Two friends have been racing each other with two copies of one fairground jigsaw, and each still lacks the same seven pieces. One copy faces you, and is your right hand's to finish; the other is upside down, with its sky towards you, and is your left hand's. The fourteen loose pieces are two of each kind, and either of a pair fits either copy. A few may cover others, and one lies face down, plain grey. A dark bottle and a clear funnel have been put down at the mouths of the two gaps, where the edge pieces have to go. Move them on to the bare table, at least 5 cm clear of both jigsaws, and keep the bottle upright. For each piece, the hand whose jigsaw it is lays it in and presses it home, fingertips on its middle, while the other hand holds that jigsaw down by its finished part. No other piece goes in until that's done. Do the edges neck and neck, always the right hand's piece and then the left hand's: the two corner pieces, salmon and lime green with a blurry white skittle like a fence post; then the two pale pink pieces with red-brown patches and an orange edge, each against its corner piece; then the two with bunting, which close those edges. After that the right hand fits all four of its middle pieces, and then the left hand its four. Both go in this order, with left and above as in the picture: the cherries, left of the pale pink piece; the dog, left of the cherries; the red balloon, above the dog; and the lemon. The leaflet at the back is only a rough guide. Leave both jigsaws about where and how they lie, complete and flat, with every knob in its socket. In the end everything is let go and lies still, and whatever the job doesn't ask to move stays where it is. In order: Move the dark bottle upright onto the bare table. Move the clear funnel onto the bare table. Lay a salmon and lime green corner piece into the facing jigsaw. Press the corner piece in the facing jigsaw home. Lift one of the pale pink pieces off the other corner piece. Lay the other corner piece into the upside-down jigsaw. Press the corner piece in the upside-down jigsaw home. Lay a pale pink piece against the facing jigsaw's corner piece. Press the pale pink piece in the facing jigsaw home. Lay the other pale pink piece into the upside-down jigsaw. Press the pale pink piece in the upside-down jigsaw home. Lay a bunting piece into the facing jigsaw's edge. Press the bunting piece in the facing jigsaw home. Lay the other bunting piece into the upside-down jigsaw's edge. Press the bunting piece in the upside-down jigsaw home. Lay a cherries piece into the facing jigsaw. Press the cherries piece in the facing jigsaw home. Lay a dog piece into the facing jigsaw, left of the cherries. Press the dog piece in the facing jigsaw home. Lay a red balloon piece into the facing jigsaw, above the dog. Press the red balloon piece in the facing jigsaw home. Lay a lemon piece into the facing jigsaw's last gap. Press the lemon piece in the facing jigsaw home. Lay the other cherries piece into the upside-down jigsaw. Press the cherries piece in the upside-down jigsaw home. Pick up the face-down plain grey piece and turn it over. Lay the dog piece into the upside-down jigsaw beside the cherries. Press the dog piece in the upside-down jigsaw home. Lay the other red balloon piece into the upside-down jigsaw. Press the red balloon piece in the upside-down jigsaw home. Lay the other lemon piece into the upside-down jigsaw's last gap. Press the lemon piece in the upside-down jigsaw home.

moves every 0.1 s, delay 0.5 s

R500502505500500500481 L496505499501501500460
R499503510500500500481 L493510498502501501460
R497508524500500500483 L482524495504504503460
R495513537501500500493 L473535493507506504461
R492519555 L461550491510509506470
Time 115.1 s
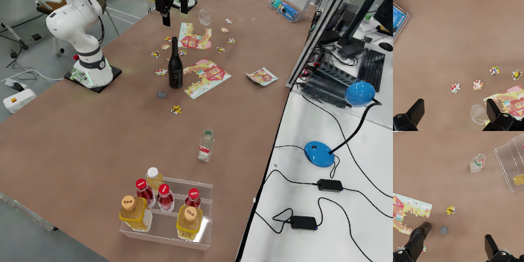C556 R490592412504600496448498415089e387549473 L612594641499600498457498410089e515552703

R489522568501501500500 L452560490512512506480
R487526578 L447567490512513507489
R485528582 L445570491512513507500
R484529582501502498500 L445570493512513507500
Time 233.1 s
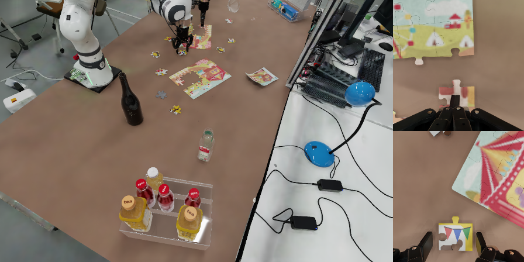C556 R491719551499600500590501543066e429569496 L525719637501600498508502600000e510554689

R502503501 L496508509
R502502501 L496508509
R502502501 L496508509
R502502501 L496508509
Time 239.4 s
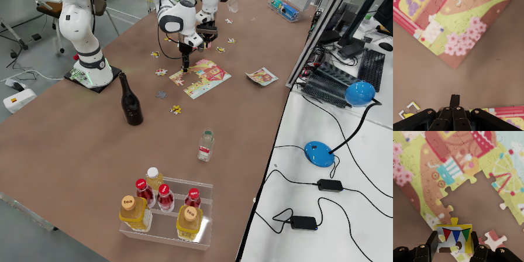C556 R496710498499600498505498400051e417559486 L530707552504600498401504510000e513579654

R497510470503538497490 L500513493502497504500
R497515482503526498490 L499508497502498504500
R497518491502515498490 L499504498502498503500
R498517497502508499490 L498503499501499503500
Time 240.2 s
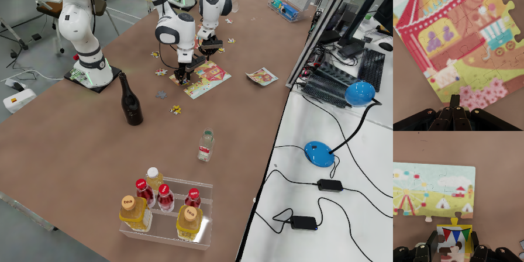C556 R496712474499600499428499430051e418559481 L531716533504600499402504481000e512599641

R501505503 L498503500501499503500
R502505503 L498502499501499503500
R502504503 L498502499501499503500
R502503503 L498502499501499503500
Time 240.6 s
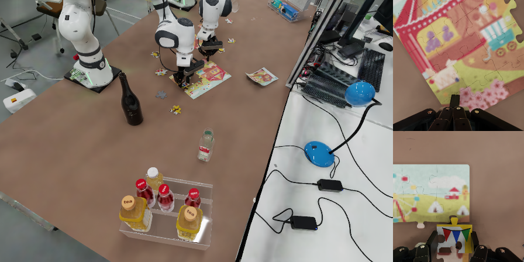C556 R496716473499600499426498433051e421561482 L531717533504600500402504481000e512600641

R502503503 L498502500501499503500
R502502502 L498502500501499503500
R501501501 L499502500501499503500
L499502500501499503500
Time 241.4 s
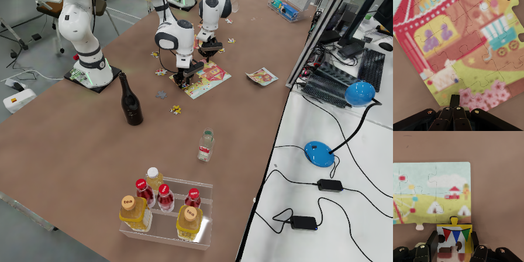C556 R496719474500600499425499434051e423562482 L531718533504600500402504481000e512601640

L498503502
L498505503
L498507503
L497508504
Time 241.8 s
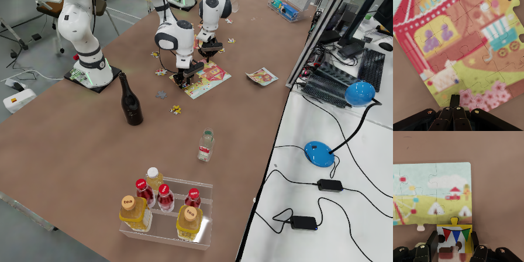C556 R496719474500600500424501435051e423562481 L531719533504600500402504481000e512602640

L497510504
L497512505
L497513506
L497513506
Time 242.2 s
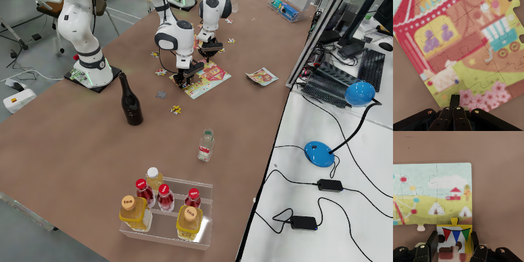C556 R496719474501600501425501434051e423562481 L531719533504600500402503480000e512602640

L497513506
L497513506
L497513506
L497513506
L497513506
L497513506
L497513506
R500500501 L497513506
R501501501 L497513506
L497513506
L497513506
L497513506
L497513506
L497513506
L497513506
L497513506
L497513506
R500502501 L497513506
R500502501 L497513506
R500502501 L497513506
L497513506
L497513506
L497513506
L497513506
L497513506
L497513506
L497513506
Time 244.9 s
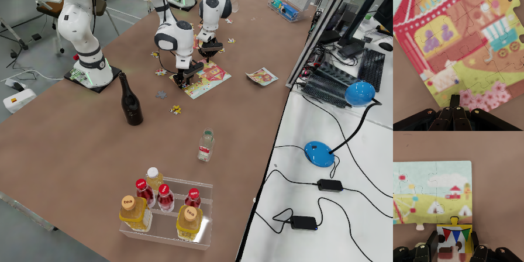C556 R496719474501600501425501434051e424563481 L531719533504600500402503480000e512602640

L497513506
R500499499 L497513506
L497513506
L497513506
L497513506
L497513506
L497513506
L497513506
L497513506
L497513506
R500499499500500500514 L497513506
L497513506
L497513506
R500500500500500500496 L497513506
R500500500500500500488 L497513506
R500500500500500500488 L497513506
L497513506
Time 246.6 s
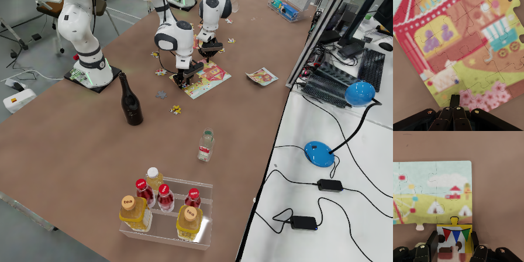C556 R496719474501600501425501434053e424563481 L531719533504600500402503480000e512602640

L497513506
L497513506
L497513506
R500496500500500500505 L497513506
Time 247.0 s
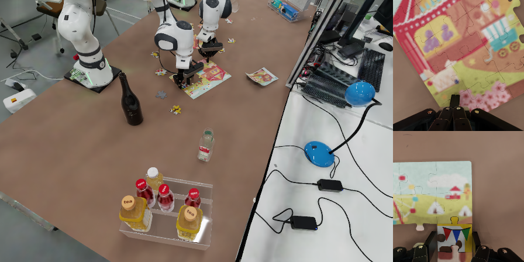C556 R496719474501600500425501434053e424563481 L531719533504600500402503480000e512602640

R500493500500500500505 L497513506
R500491499500500500460 L497513506
R500489498500500501460 L497513506
R498492499500499501460 L497513506
R497495500500499502460 L497513506
R495498500500499502461 L497513506
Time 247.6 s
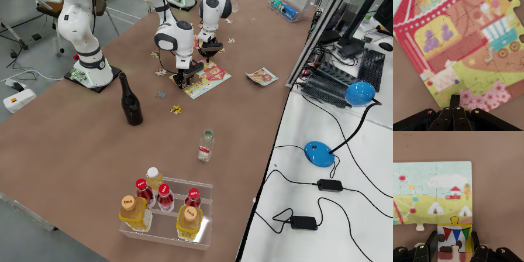C556 R496719474501600500425501434054e424563481 L531719533504600500402503480000e512602640

R495500500500499502470 L497513506
R495501500500499502480 L497513506
R495503500500499502489 L497513506
R495503500 L497513506
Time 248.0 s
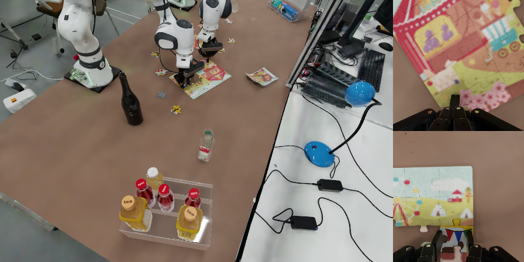C556 R498717474502600501424502435034e423562481 L531719533504600500402503480000e512602640

R495504500 L497513506
R495505500 L497513506
R495506500 L497513506
R495507500 L497513506
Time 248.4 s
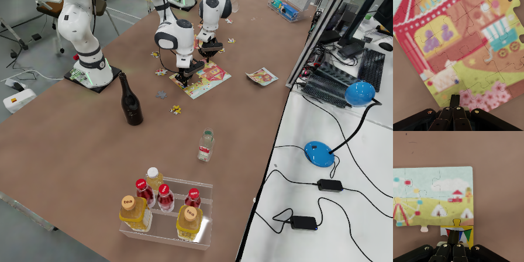C556 R498717474502600501424502435000e422562481 L531719533504600500402503480000e512602640

R495507500 L497513506
R495507500 L497513506
R495507500 L497513506
R494508501 L497513506
R494509501 L497513506
R494510501 L497513506
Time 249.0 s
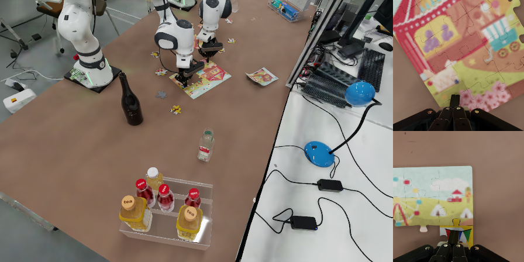C556 R497718474502600501424502435000e423562481 L531719533504600500402503480000e512602640

R493511501 L497513506
R494510501 L497513506
R494510501 L497513506
R494510501 L497513506
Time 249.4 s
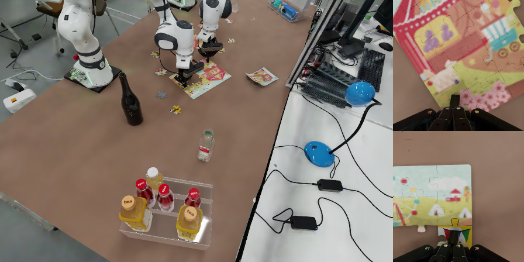C556 R497718474501600500424501435000e423562481 L531719533504600500402503480000e512602640

R494510501 L497513506
R494510501 L497513506
R494510501 L497513506
R494510501 L497513506
R494510501 L497513506
R497502500 L498504503
R500495500 L499495500
R500491500 L499491500
R500486500 L499487501501499503500
R500478509500492501500 L504479509501493503540
R499471517500487502500 L508471518501486503540
R500471537500479502500 L520470536501478503540
R502474554499473502500 L529472554502472503540
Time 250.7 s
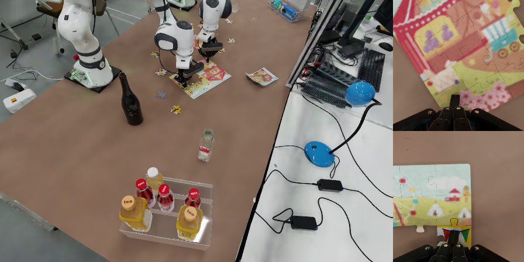C556 R497719473501600500424501435000e423562481 L531718533504600500402503480000e512602640

R503483567499469502500 L535479568502467503540
R504491572499467502500 L537485575500465503537
R504497571498466502500 L536490578499464503528
R506500569498466502500 L534492579499464503519
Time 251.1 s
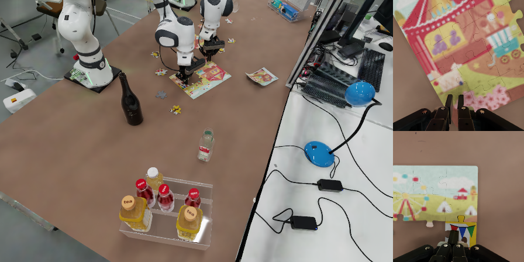C556 R498714476502600501428502431000e420561482 L533715532504600499404503472015e512600641

R508503567498466502500 L532492578499463503510
R510506567498466502500 L531491576498463503500
R512507568498466502500 L531491575498464503500
R513508569497466502500 L530492574498464502500
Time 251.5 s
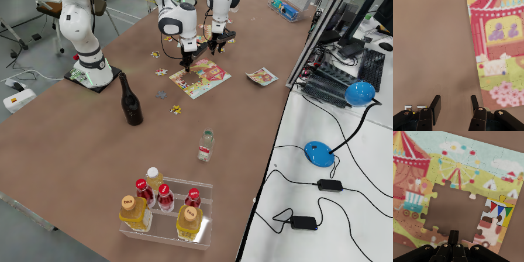C556 R500708497502600502450503413000e417559486 L546710546504600501418504443051e514589647

R513508569497466502500 L530495572498464502500
R514508570497466502500 L529498569497464502500
R514509570498466502500 L522505558497469502500
R515509570498466502500 L515511548497474502500
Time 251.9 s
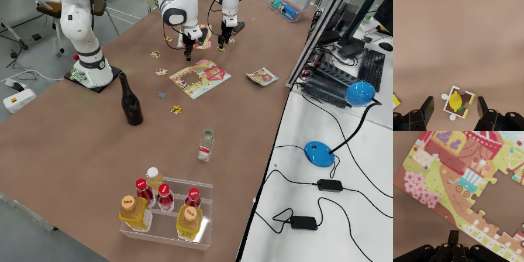C556 R502706520502600503480503402000e418560491 L560710566503600503445504417066e517580655

R516511569498467501500 L504513531498484502500
R516513569498467501500 L496512517498491501500
R515517560497471501500 L493510507497496501500
R514521551497475501500 L493509503497497501500
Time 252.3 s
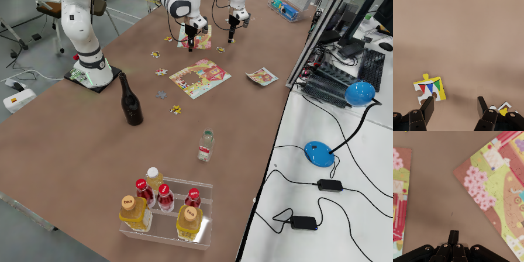C556 R504706542501600502513502401000e423565497 L573711585502600504479504402066e519574661

R512524532498483501500 L494509502498498501500
R510525516498489501500 L494508502
R508523504498494501500 L494505501
R506519499497496501500 L494503500
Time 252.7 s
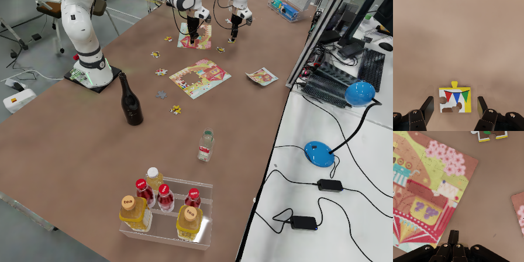C556 R506707564500600503543502410000e429572503 L577715594501600504495504400066e521573663

R505515498498496500500 L494501500
R504512497498496500500 L495501500
R503509497498496500500 L495501501
R503507497498497500500 L497500502
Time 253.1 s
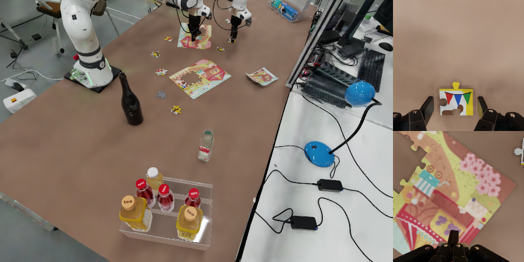C556 R508711575500600503556503417000e433579508 L577717595501600504497504400066e521574663

R504506497498497500500 L498499502
R503506497498497500500 L500498502
R503506497498497500500 L500497502
R502506497498497500500 L500497501
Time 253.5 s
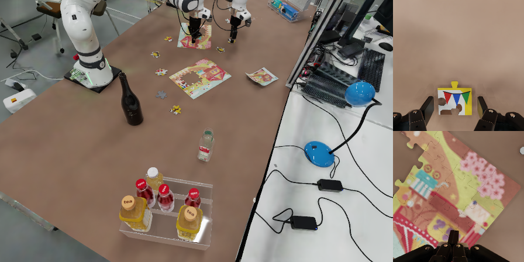C556 R509715575499600502557503418000e435581509 L576718594501600503497503400066e521574662

R501504498 L499497501
R501502499 L499497500
L499498501
hold
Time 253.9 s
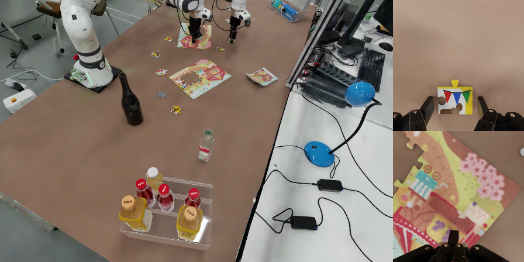C556 R509715575499600502558502418000e435582509 L576719595501600502498502400066e521574663

hold
hold
R498499500
R498499500
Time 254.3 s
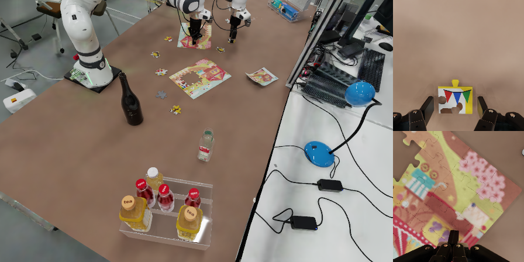C556 R510717575499600500559501420000e436583510 L576718595500600502498502400066e521573663

hold
hold
hold
hold
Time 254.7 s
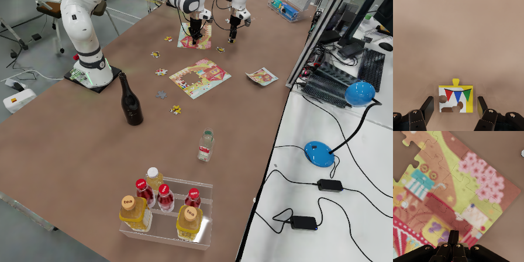C556 R510716575499600500560501420000e436583510 L575718595500600502498502400066e521573663

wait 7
L500502500
L500503500
L500504499
L501506499
L501507499
L501509499
L501509499
L501509498
L501507498
L501506497
L502506497
L502506497
L502505497
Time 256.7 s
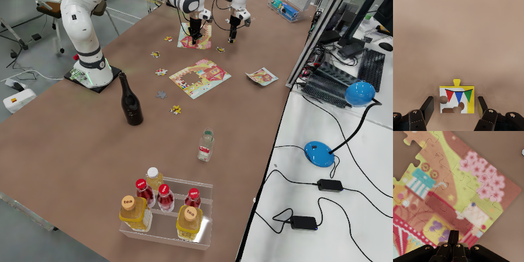C556 R510716575499600500560501420000e436582509 L575718595500600502497502400066e522573663

L502504496
L502502496
L501501496
L501500497
L501500498
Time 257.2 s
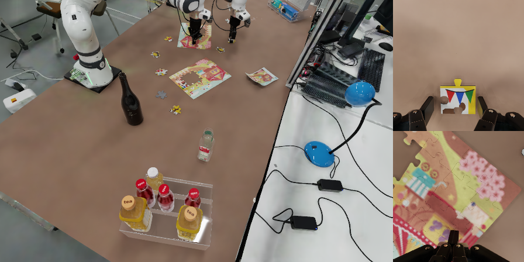C556 R510716575499600500560501420000e436582509 L575720596500600502497502400066e522574663

hold
hold
hold
L499500500500501501495
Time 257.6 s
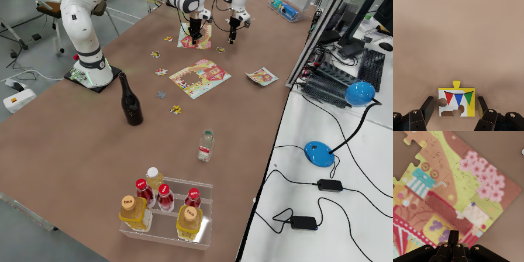C556 R510716575499600500560501420000e436582509 L576720595500600502497502400066e522574662

L499500500500501501495
hold
hold
L500499501500500500495
L499499501500500500495
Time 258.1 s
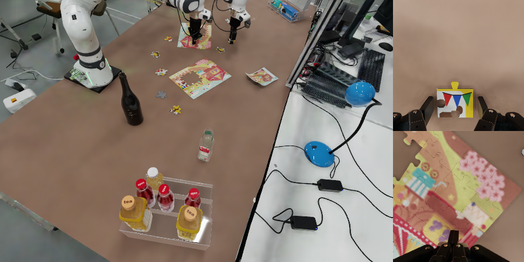C556 R510716575499600500560501420000e436582509 L576720595500600502497502400065e522575662

hold
L499500502
L499500502500500500495
L499500502500500500495
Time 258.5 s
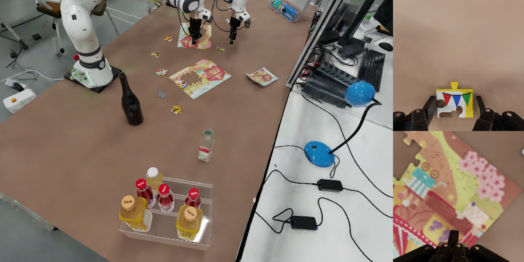C556 R510716575499600500560501420000e436582509 L576720595500600501497501400060e522575662

L499500502500500500489
L499501503501500500492
L499501503501500500492
L499501503501500500492
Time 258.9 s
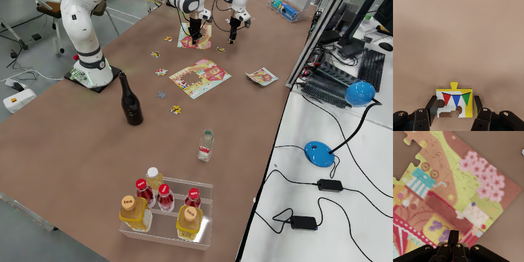C556 R510716575499600500560501420000e436582509 L576720594500600501497501400055e522575662

L499501503
L499501503
L499501503
L499501503
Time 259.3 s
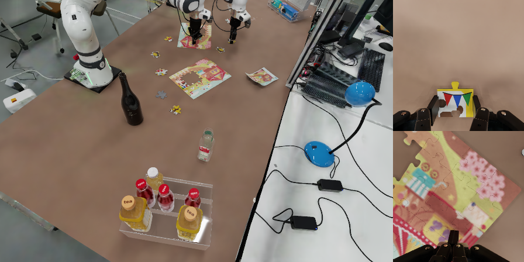C556 R510716575499600500560501420000e436582509 L576720594500600501497501400052e522575662

L499501503
L499501503
L499501503
L499501503
R499497499 L499498503
R498492497 L499496503
R491484488 L499491503501501500490
R483475480 L499486503501503500490
R475470472 L496478505501512500490
R470466468 L493471507501521500490
R472471472 L484468514501533500490
R476477478 L475468521501540500490
R482485487 L468473529501545501490
R487492494 L463477533501547501490
R491496498 L462482535500549500490
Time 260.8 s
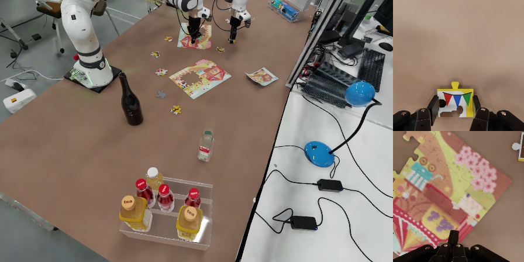C556 R507711570500600500559500419000e433577506 L576718594500600501490501400052e522574663

R494497501 L462485534499549499490
R496497501 L463488533498550499490
R496496502 L463489533498550498490
R497496501 L464490532498550498490
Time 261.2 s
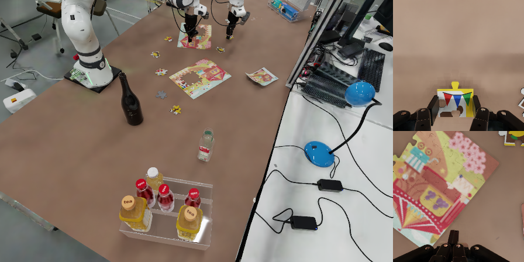C556 R502705564500600499559499419000e428570502 L570712597499600501452501412052e521568669

R498496501 L464490532498549498490
R499498500 L465491532498549498490
L466491532498549498490
L466491532498549498490
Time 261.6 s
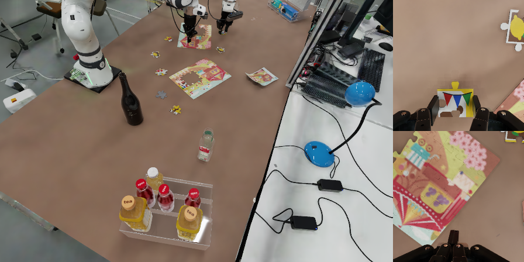C556 R501706563500600499559499419000e427569502 L559710605498600502416499447052e518562676

L467491532498550497490
L467491531498550497490
L467491531498550497490
L467491531498549497490
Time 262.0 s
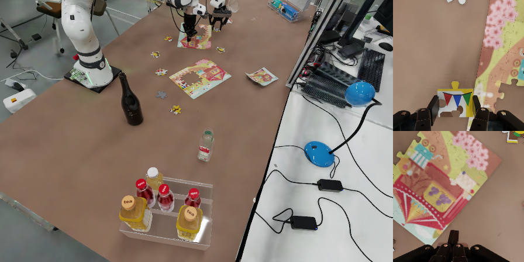C556 R501704564499600501559501420000e426569502 L547710613498600501400498495052e514558682

L468492531497549498490
L468493531497549498490
L468493531497549498490
L468495530498548497490
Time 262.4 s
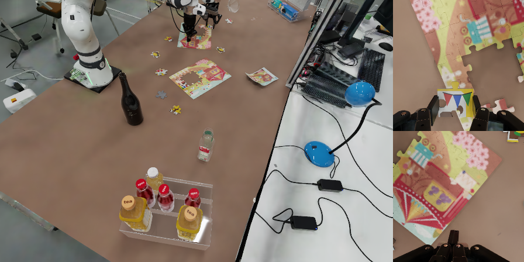C556 R500704563499600501560501420000e426569501 L536710620498600501411497545051e510555688

L467497528497548497490
L470502524497543497490
L474506520497538498490
L483509513498525498490
